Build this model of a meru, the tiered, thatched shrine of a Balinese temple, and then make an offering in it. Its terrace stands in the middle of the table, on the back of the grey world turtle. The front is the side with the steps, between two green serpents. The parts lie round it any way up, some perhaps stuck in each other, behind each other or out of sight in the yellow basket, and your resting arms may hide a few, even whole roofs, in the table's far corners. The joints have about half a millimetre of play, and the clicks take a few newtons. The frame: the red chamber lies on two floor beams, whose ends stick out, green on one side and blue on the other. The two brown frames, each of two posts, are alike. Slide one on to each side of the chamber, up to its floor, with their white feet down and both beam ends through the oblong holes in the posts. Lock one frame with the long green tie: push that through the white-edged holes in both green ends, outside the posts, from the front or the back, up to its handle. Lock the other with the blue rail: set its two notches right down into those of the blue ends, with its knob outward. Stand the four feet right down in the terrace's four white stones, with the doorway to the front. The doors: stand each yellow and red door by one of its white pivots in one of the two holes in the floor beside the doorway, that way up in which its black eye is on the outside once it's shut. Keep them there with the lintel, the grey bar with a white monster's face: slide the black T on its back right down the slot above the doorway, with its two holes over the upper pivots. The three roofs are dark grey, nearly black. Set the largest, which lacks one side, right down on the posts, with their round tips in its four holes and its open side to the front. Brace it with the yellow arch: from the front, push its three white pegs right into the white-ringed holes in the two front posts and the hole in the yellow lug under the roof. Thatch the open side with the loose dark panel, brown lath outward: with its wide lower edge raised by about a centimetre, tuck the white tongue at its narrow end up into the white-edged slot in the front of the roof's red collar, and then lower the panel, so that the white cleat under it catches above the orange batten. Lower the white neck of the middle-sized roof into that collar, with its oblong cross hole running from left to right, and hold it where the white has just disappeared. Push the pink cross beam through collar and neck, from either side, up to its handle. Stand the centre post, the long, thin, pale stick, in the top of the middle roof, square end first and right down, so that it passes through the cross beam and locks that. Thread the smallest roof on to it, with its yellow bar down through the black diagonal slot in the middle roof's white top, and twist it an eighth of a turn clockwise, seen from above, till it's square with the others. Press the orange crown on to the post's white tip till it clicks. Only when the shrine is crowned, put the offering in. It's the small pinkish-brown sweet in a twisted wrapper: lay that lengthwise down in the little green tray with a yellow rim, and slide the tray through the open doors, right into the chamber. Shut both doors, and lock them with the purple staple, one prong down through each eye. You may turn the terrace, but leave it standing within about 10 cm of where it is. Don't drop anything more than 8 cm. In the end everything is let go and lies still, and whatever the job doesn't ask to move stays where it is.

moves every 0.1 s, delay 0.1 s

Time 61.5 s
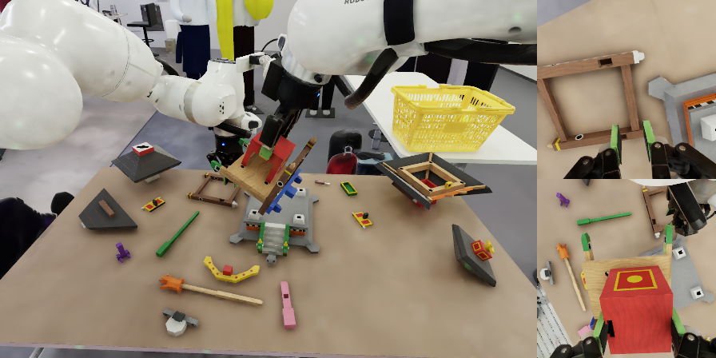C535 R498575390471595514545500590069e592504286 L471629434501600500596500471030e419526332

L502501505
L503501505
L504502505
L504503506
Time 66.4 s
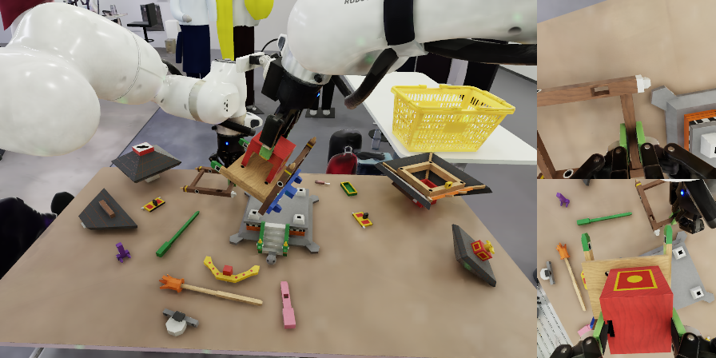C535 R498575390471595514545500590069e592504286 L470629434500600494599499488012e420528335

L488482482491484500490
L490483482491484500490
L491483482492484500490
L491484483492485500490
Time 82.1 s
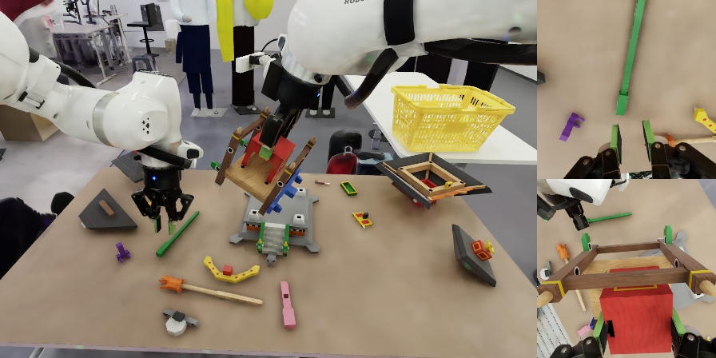C535 R498575390471595514545500590069e592504286 L436626379495599484599503486030e401505291

L493508496508511496500
L495507496506509497500
L496505497505508498500
L497505498505508498500
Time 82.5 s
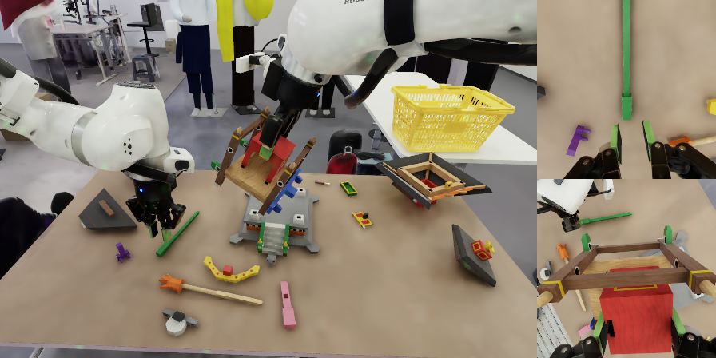C535 R498575390471595514545500590069e592504286 L434629378497600494596501472030e398504285

L496505497506508497500
L496505497505506498500
L497504497504505498500
L499502499501503499500
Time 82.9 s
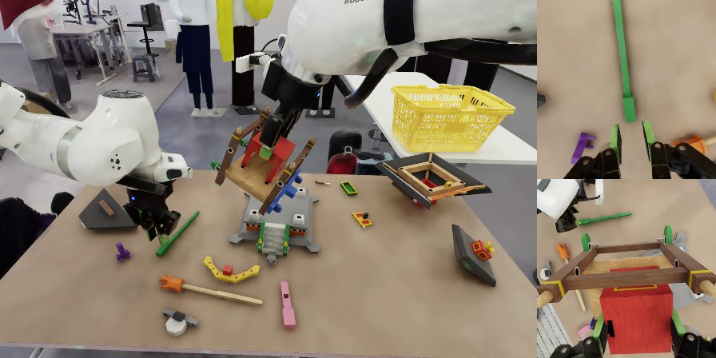C535 R498575390471595514545500590069e592504286 L432631377499600500593501463030e396504282

hold
hold
hold
hold
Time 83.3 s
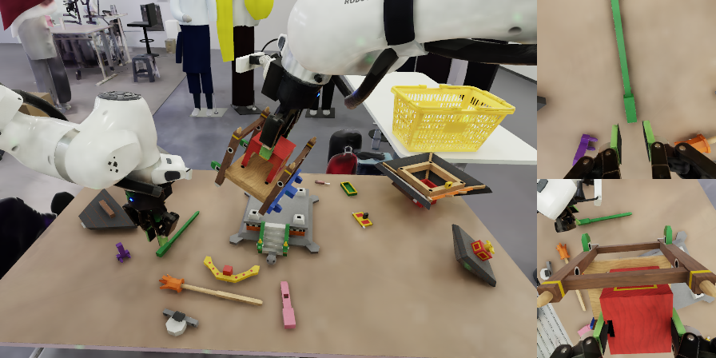C535 R498575390471595514545500590069e592504286 L432631377500600500593500463030e396504282

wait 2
L501504500
L501508500
L501514501501500500500
L501515502
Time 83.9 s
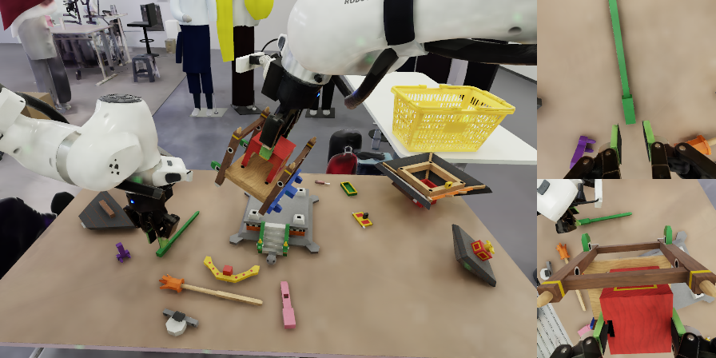C535 R498575390471595514545500590069e592504286 L432634376500600500593500462030e397504283

L501514501
L501509502
L500508501
L500507501
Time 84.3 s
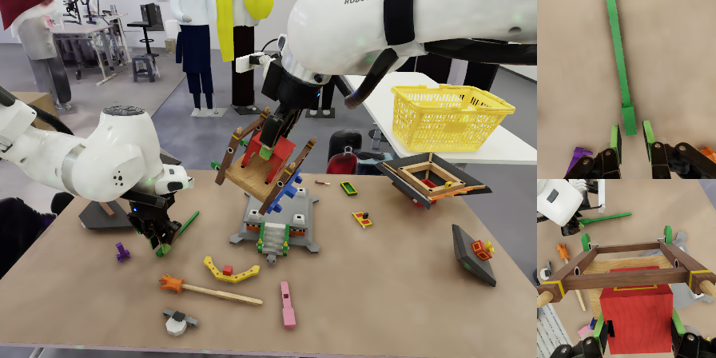C535 R498575390471595514545500590069e592504286 L432638377500600500593500462030e398504286

L500508501
L500507502
L500506501
L500505501
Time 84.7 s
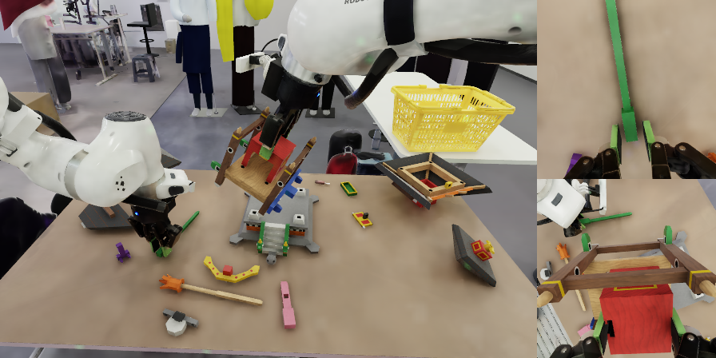C535 R498575390471595514545500590069e592504286 L433640377500600500593500462030e399504288

L500503501
hold
L500500501501500500470
L500500501501500500470
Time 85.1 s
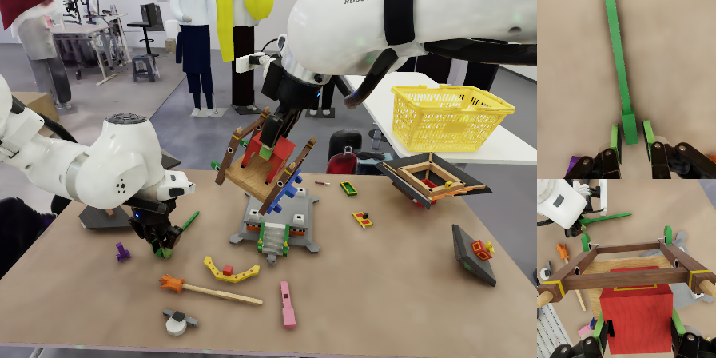C535 R498575390471595514545500590069e592504286 L433641377500600501593500462028e399504289

L499500500501500500472
L499500500500500500482
L499500500500500500486
L500500500500500500486
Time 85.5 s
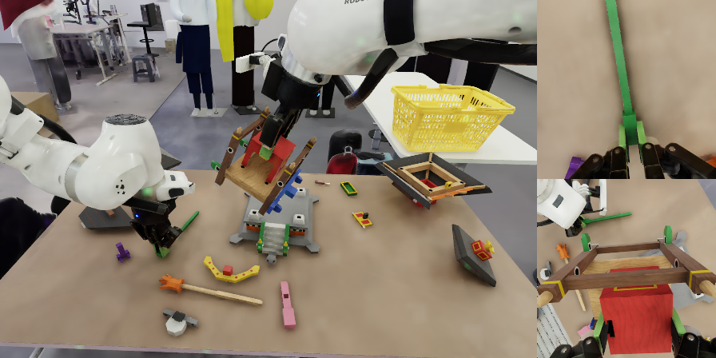C535 R498575390471595514545500590069e592504286 L433641377500600501593500463014e399504288

L500500500500500500486
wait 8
L500498500
L500496500
L500488500
L500483499
L500476498500501499490
L501473497499501498490
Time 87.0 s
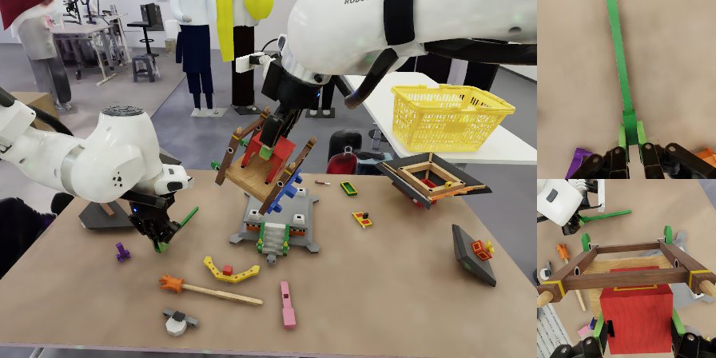C535 R498575390471595514545500590069e592504286 L432636377501600502593500462014e397504284

L503463495497500496490
L505456493496500494490
L506453491496501492490
L505456489496501491490
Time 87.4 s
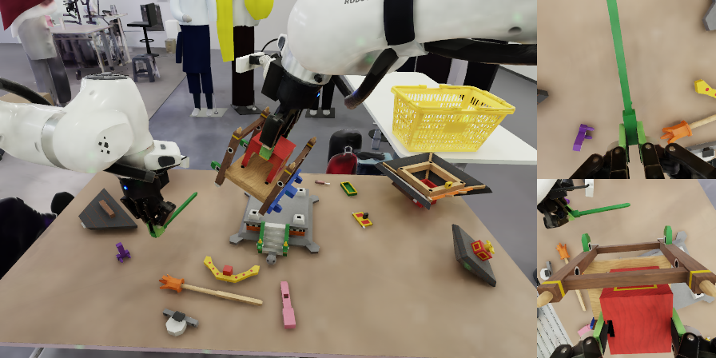C535 R498575390471595514545500590069e592504286 L434618375508600498592492462014e392505273

L506455489495501490490
L508452489495501490490
L508453488495501489490
L508456487495501489490
